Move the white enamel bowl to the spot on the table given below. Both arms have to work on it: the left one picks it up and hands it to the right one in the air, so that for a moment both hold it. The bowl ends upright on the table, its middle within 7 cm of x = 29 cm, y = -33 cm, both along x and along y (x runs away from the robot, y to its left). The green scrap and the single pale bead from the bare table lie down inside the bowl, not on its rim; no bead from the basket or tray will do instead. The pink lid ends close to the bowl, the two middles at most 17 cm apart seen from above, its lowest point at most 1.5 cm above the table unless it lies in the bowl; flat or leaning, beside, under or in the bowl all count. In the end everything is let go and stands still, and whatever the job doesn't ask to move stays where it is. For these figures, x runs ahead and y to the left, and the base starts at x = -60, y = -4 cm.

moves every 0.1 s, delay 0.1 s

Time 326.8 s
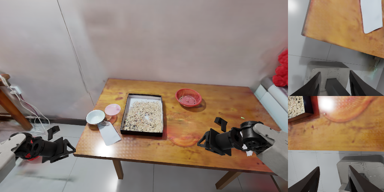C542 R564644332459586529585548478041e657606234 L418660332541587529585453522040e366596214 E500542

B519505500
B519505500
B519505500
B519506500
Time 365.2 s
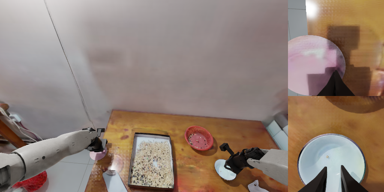C542 R618705334485597520583501556020e664585246 L438715362517597515599484495000e391601272 E500542

R530496506499496496505 L483492508507495491500
R533496507498493497505 L484490511509495487500
R538497508497490496506 L482490511510494484518
R541497510498491496500e499500501 L474492508509493485518
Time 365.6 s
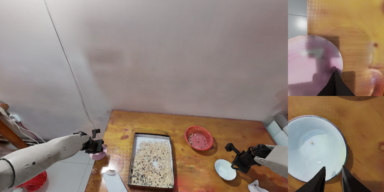C542 R629705335488598515576500565025e664583247 L436714362533591523594466498003e387600267 E500542

R538497510498491496500e498502501 L475493507509493485517
R538500506498491497500 L478492508509493485508
R536505499496491497500 L479492509509494485509
R535501506497491496504 L480491509509494484506
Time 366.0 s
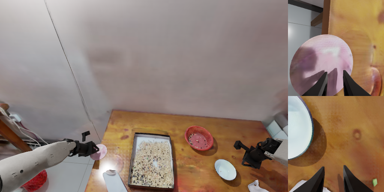C542 R647705337491599509565499576027e663583249 L427714362552578536583444501024e383602260 E500542

R536497512498491496507 L479491509509493484509e501511487
R534496514498490497505 L479491509509493485506e503513488
R534498512498490497500e493508508 L479495505509493485509
R535500508498490496500e493510507 L480498503508494485506
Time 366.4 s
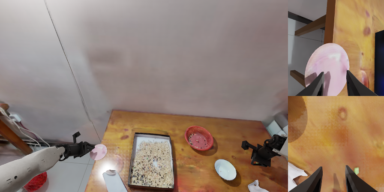C542 R659704341494600505555499584033e662584252 L420711363563562547570429500032e384605257 E500542

R534507504497491497505 L485496506509494484509
R531511499496492497505 L488494510509494486506
R520506503498495498500 L492493511507496491500
R509508505499497499500 L497500510505498494500
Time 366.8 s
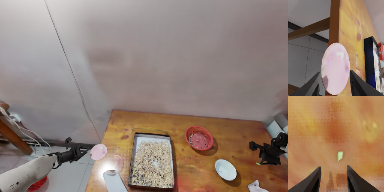C542 R673706342499600501544500590037e659587256 L414713361570546555556417499041e388611255 E500542

R504513505 L498502511505498495500
R502517503500498499500 L500504510504498496500
R501516500 L502503508503498497500
R501510499e494511501 L503502509503499498500
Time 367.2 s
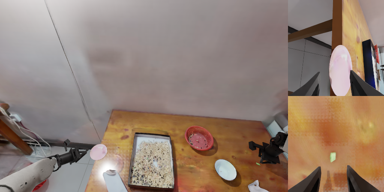C542 R675710345499600501542500591037e656590259 L412716362571540558551414497041e394616257 E500542

R501504499e497507499 L502501509
R500502498 L502500509
R500502496 L504499508
L503499509
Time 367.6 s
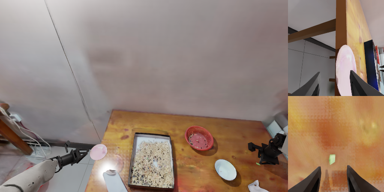C542 R675712345500600501541499591037e654593259 L412719362571538559549413497041e399620259 E500542

L502500509
L503497509
L504493509
L502491509
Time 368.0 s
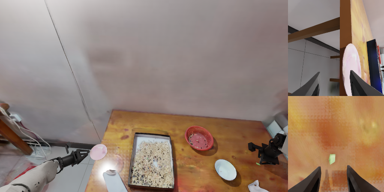C542 R675712345500600501541499591037e654593259 L413722362571538559549413497041e403622261 E500542

L500491509
L499491510
L500491510
L499492508
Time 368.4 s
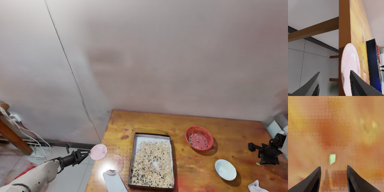C542 R675712345500600501541499591037e654593259 L413722362571538559549413497041e403622261 E500542

L501493506
L501496504
L499498501
hold
